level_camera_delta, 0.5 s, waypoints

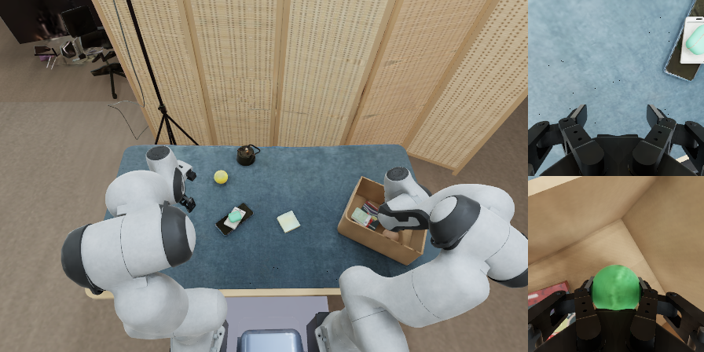R 571 1135 535, 34 94 -10, 49 -27 -83, 50. L -305 1045 559, 0 100 -1, 88 0 -47, 78. Camera 1189, 1 83 56, 100 -2 0

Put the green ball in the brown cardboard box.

R516514509502501497460 L500500500500500500501
